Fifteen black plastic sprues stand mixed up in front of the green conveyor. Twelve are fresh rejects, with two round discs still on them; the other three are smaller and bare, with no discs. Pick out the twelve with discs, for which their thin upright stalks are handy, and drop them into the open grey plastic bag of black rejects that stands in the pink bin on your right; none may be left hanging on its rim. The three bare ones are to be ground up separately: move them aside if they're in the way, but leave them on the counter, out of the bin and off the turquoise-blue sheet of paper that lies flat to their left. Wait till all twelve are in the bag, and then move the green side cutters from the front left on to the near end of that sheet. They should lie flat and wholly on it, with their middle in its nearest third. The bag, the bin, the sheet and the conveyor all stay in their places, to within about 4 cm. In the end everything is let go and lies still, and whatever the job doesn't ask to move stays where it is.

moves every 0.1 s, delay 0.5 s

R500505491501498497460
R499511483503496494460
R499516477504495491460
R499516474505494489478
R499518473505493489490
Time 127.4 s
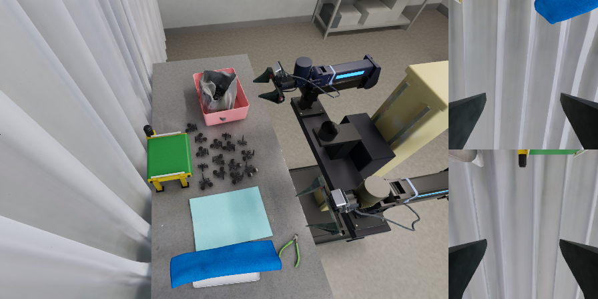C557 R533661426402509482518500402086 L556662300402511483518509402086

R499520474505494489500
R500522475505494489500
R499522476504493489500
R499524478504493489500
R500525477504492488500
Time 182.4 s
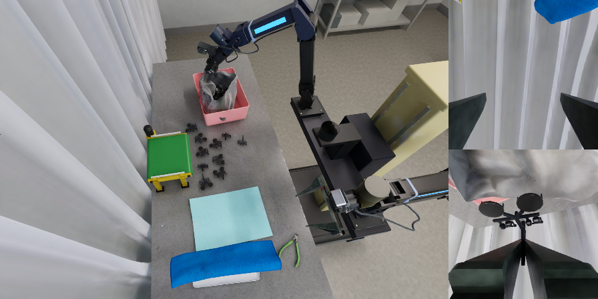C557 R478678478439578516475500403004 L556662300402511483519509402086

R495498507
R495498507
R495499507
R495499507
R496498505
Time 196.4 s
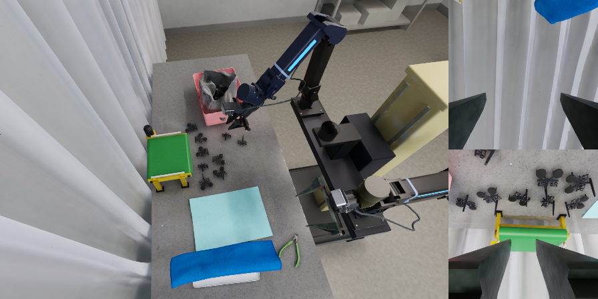C557 R505693397439577481531501405029 L556662300402511483519509402086

R499518465500488501500
R498520466500488501500
R498521467500488500500
R499513480499493500500
R498513483499496500500
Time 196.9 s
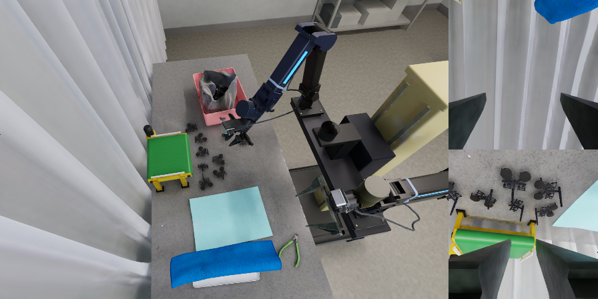C557 R505700381444577469548500412029 L556662300402511483519509402086

R496516484500497501500
R498518483500497500500
R498511490
R497509492
R497510493
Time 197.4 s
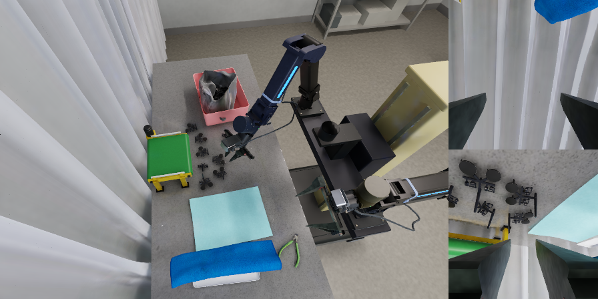C557 R504708369448576461560500420029 L556662300402511483519509402086

R498511494
R498510495
R497509495
R498508496
R498508496
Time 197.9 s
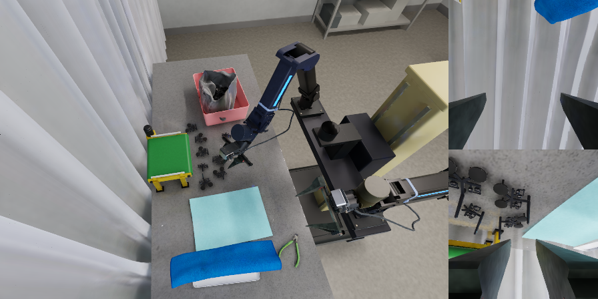C557 R503714364450577460562500422029 L556662300402511483519509402086

R498508496
R500506497
R500504498
R500503499
R500503500
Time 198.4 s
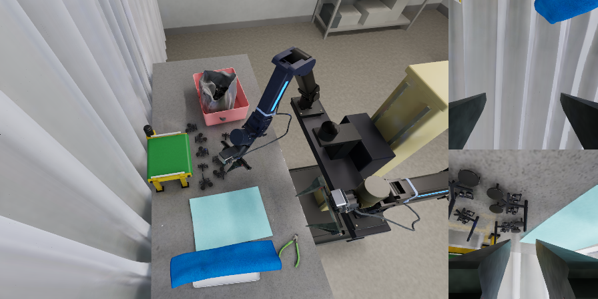C557 R502718362450576459563500422029 L556662300402511483519509402086

R500502500
R501502500
hold
hold
hold
